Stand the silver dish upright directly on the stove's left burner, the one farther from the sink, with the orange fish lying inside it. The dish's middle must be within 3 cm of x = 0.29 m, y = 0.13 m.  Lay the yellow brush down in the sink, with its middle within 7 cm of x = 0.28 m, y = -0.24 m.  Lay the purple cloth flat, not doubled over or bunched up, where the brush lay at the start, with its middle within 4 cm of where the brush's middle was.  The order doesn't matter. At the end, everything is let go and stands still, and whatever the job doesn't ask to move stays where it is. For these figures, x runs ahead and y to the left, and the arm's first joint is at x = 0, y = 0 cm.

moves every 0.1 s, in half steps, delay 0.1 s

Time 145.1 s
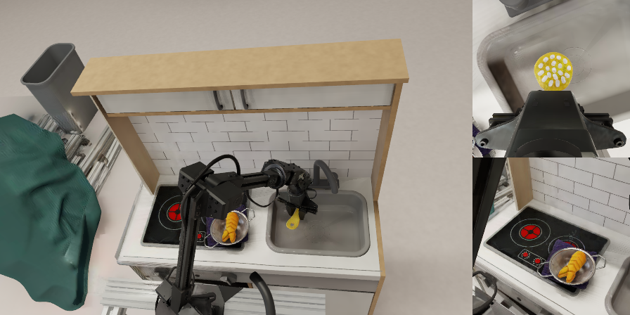C550 R508709372502600502412501547020

R508572493
R504546496
R502538496
R503540499
R499542497
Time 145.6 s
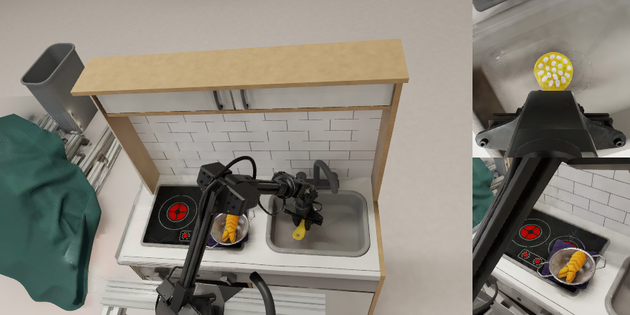C550 R509720371502600501412501547020

R500536496
R501528498
R499524497
R501524498
R500524500
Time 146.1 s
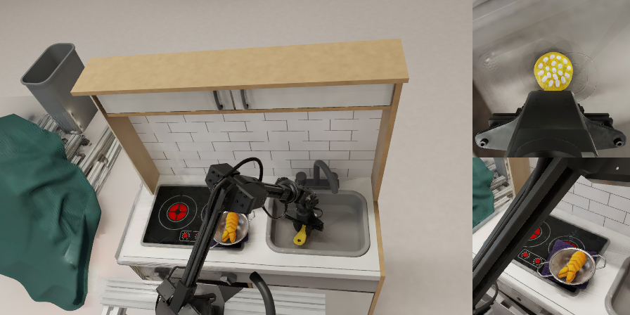C550 R509725370501600501412501547020

R501524498
R501522498
R499516497500502500514
R497512496499502502514
R496512496499500502511
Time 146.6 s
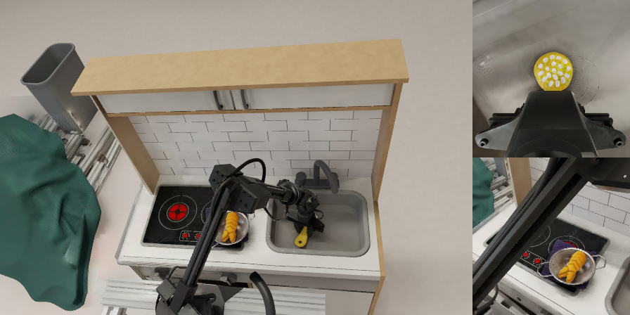C550 R510727371502600501412501547031

R496510498
R496510498
R497508496
R498504499
hold
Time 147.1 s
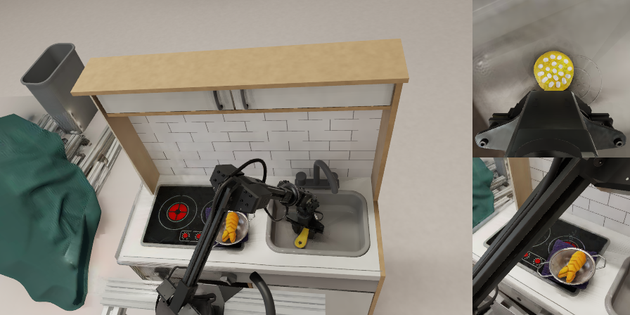C550 R510728370501600501412501547032

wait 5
R500474500
R501446498
R501416498
R504388502504500502500
R492384498506494510500
R480388495509490518500
R459420488508490520495
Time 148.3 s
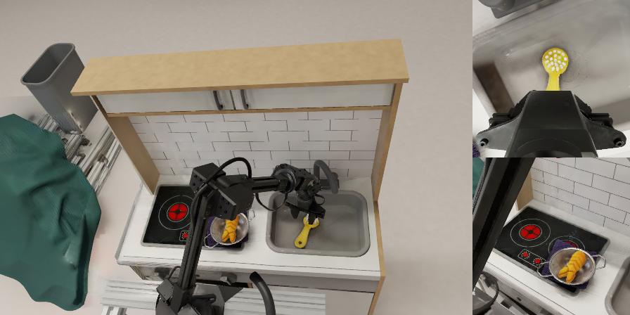C550 R508705371493600504410492543032

R444448483508492515495
R438464480505492516500
R433478482505490516500
R429488480506492514500
R431494481504492513500
